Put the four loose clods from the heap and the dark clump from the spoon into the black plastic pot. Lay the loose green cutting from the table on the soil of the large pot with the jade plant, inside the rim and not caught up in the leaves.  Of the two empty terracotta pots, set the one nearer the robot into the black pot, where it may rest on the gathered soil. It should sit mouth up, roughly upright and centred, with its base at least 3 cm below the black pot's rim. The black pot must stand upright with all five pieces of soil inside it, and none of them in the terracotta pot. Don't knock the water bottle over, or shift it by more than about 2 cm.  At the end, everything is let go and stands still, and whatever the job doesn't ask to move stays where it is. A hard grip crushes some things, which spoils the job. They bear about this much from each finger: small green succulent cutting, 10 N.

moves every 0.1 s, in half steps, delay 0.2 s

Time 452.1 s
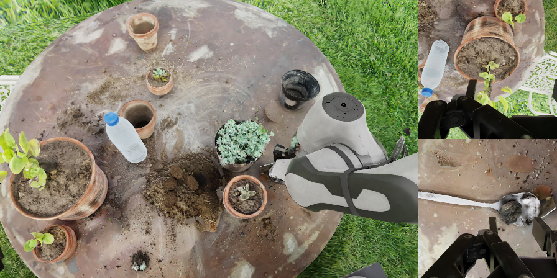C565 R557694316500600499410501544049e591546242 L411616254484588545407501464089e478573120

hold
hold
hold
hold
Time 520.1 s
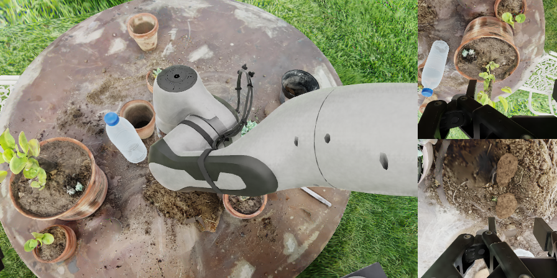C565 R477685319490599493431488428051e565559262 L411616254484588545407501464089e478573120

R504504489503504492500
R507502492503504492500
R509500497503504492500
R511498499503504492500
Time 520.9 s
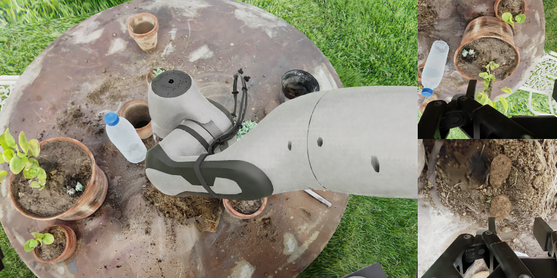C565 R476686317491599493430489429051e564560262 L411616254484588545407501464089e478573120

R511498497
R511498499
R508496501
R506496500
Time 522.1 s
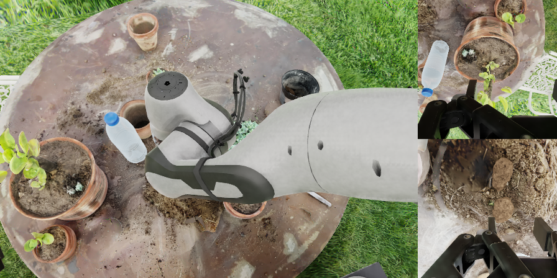C565 R477686317494600494429492430051e563560262 L411616254484588545407501464089e478573120

R503526503494500506500
R504550508488500511500
R502570507487500513500
R497584509489500513500
R485580506492500512500
R479572499494500511500
R473558498496500511500
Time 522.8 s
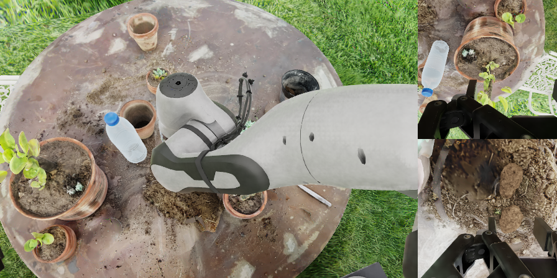C565 R480693317493599490429488430051e562562265 L411616254484588545407501464089e478573120

R473546499498500512500
R474530502499500510460
R475520505499500510460
R477514505499500510460
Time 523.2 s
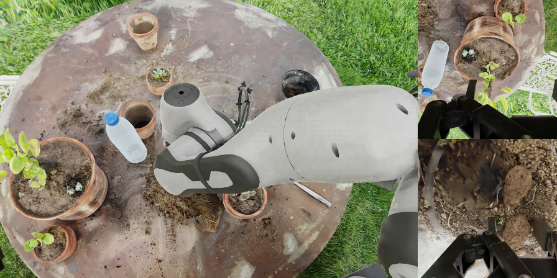C565 R479701316492599488430486430050e560565268 L411616254484588545407501464089e478573120

R477510507499500510462
R477510507499500510470
R477510505499500510470
R481512506499500508470
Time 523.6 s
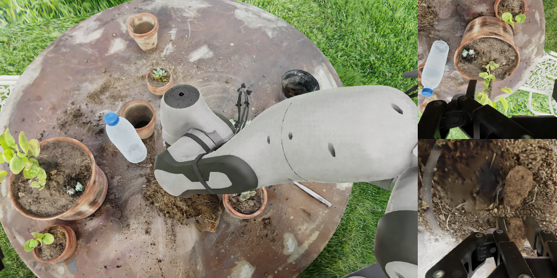C565 R479701316492599488430486430031e560565268 L411616254484588545407501464089e478573120

R488510504
R492506504
R496504501
hold
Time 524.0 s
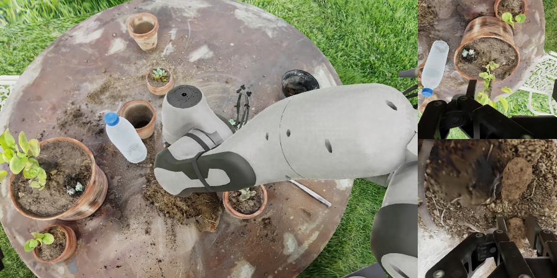C565 R477703317488599488430483430031e560566269 L411616254484588545407501464089e478573120

R503458499501500498490
R506416500499498496490
R526378511499496491490
R551350519498494487490
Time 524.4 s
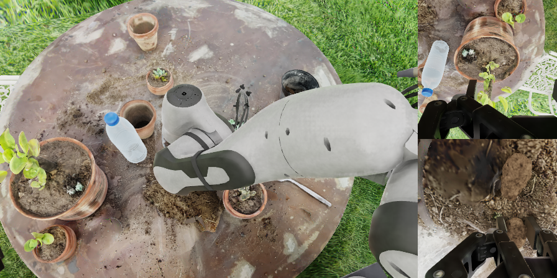C565 R476702318487598488431482430031e560566269 L411616254484588545407501464089e478573120

R580348533499492483490
R603360545500490481490
R613390548500490481490
R613416548500490481490
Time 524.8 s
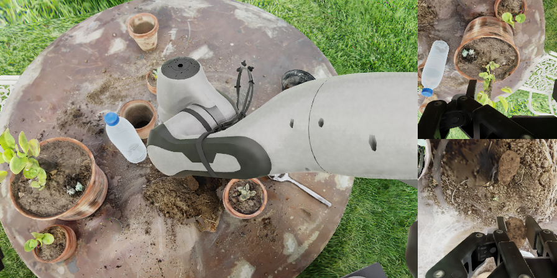C565 R478684322490599487432483429031e565561266 L411616254484588545407501464089e478573120

R606432543500492481490
R604446543500492481490
R603452545499492483490
R605456545499492483490
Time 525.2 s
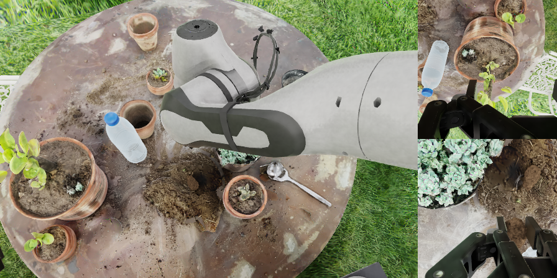C565 R492672331496599486434487426031e572557263 L411616254484588545407501464089e478573120

R607462546499494483490
R609468546499494483490
R607470546499494483490
R609476546499492483490
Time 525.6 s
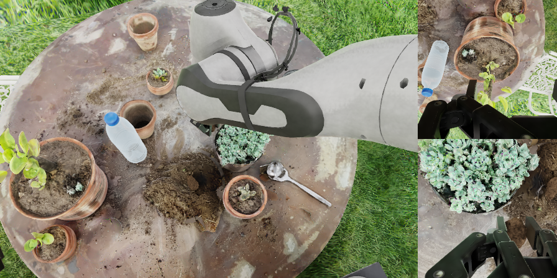C565 R503670338500599485436489424031e574556264 L411616254484588545407501464089e478573120

R608478548499492483490
R606482548499492483490
R606486550497494482490
R604492549497494482490
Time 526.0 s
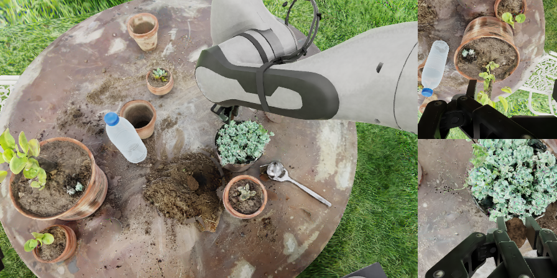C565 R515669346505599485438491422031e576556265 L411616254484588545407501464089e478573120

R601496550497494482490
R601502552497494482490
R601504552496494482490
R601504552496494482490
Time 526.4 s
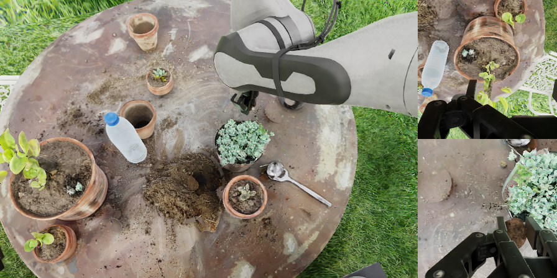C565 R528669353509598485441494420031e578557268 L411616254484588545407501464089e478573120

R600504554496494482490
R600504554497494482490
R598502553497494482490
R598502553496494482490
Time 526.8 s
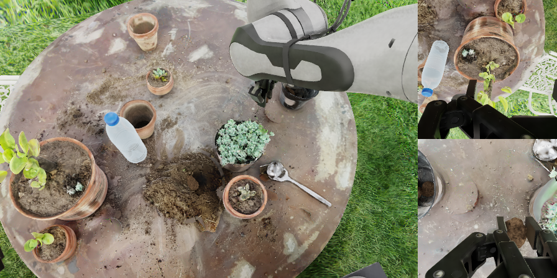C565 R540672361514598484443495418031e579559272 L411616254484588545407501464089e478573120

R600502554496494482490
R598504553496494482490
R600504554496494482490
R598504553495494484490
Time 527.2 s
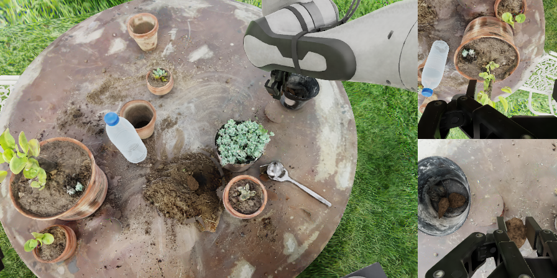C565 R553675369519597484445497416031e580562277 L411616254484588545407501464089e478573120

R591502549495496484490
R574498537497496484490
R565496532496498486490
R557494525496498486490
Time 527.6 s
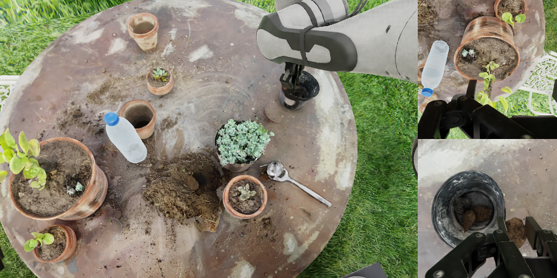C565 R564679377523596484448498415031e581566282 L411616254484588545407501464089e478573120

R554492522497500489490
R550490521497500489490
R547488516497500489490
R542486514497500489490
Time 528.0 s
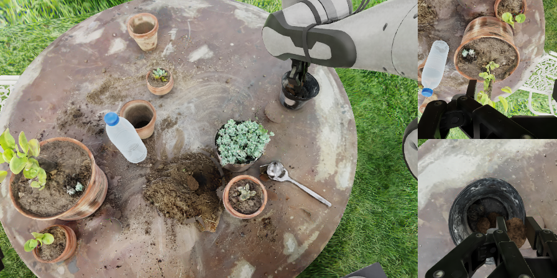C565 R570681381525595483449498414031e582569286 L411616254484588545407501464089e478573120

R541486511497500489490
R539486511497500489490
R539486509497500489490
R537484508497500489490
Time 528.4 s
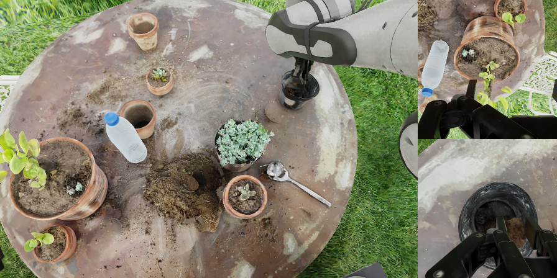C565 R573682383525595483449498414031e582571287 L411616254484588545407501464089e478573120

R532482504499502489490
R529480501499502491490
R526478498499502491490
R524478497499500491490
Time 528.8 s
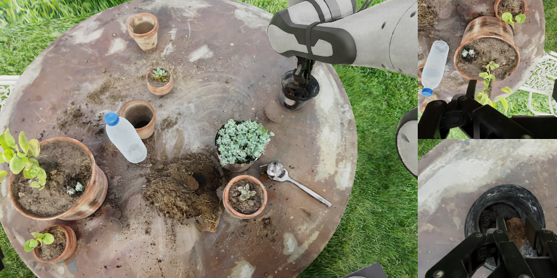C565 R574683385526595483449498414031e582572288 L411616254484588545407501464089e478573120

R524478497499500491490
R524478497499500491490
R520480496499502491490
R514484496498502493490
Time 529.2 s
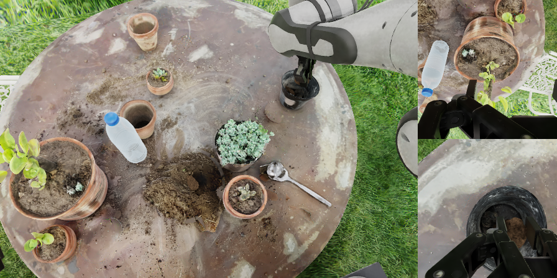C565 R575683385526595483450499414031e582572288 L411616254484588545407501464089e478573120

R506488496
R499494496
R497498497
R497500497
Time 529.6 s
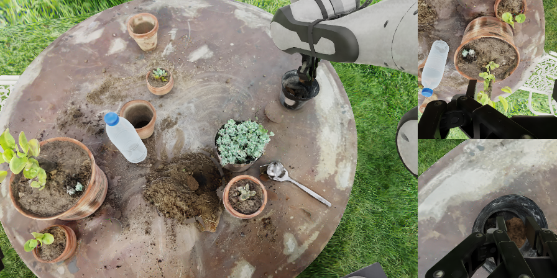C565 R578680385529594482449499414031e582572288 L411616254484588545407501464089e478573120

hold
hold
hold
hold
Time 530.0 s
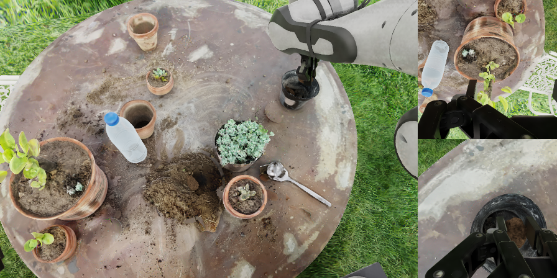C565 R577680385530594482449500414031e582572288 L411616254484588545407501464089e478573120

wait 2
R501530496
R501560496
R501582496
R499594504
R499596510
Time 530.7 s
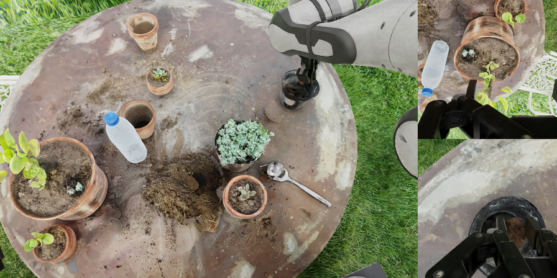C565 R578683383530593481448499414031e582572289 L411616254484588545407501464089e478573120

R498580512
R498562514506498502490
R498540514506498502514
R498526514505498504507
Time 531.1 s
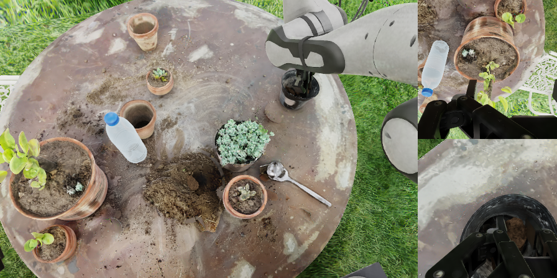C565 R578694382531593480448498414031e581576292 L411616254484588545407501464089e478573120

R498516514505498504507
R498514514505498504500
R498514514505498504500
R498514512505498504500
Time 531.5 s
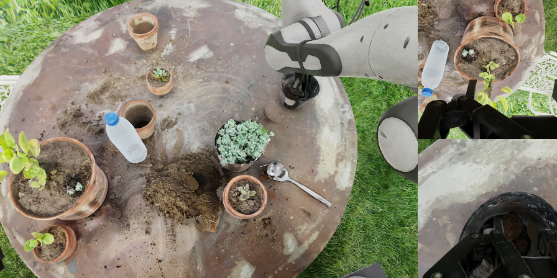C565 R578696383531593480449499414038e581577293 L411616254484588545407501464089e478573120

R499514510
R501512504
R501508503
R500504500
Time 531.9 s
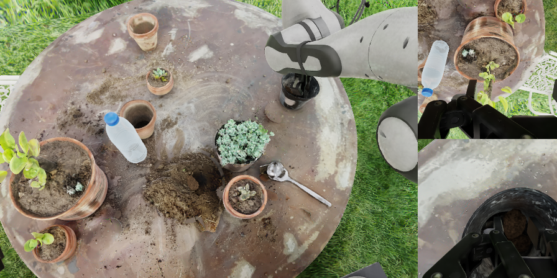C565 R578698384530594482449500414038e581577293 L411616254484588545407501464089e478573120

R498458499
R498412499
R478380482501504503512
R460360462503508505512
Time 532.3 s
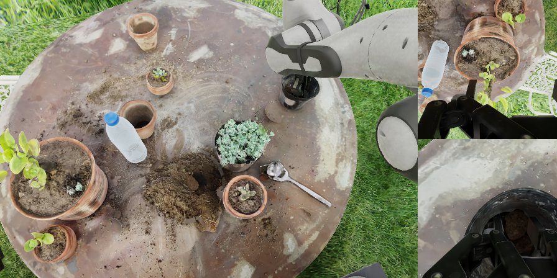C565 R578697385530594483449501414038e581577292 L411616254484588545407501464089e478573120

R442378439502510507510
R428406419499512508500
R425432408499514508500
R424448404497514508500
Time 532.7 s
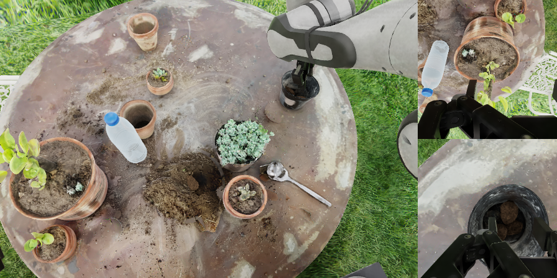C565 R573681384527595487448503415050e582570286 L411616254484588545407501464089e478573120

R426454404499514508500
R428456407499514508500
R427456409501514509500
R424458412501516509500
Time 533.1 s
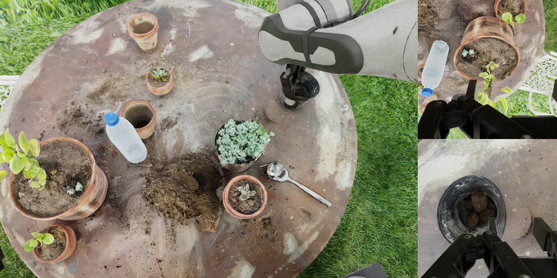C565 R562675375523596487444502417050e581563279 L411616254484588545407501464089e478573120

R423460414503514509500
R423464416503514509500
R423468416505514510500
R424470416505514510500
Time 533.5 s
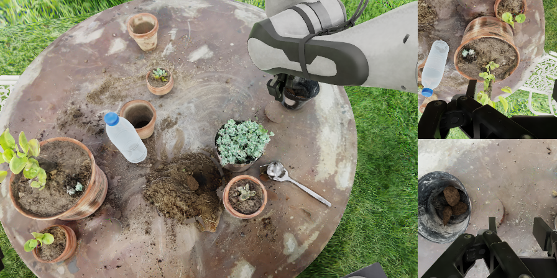C565 R552670365520597487439501421050e581558271 L411616254484588545407501464089e478573120

R424474416505514510500
R424476416503514509500
R424478416503514509500
R424482418503514511500
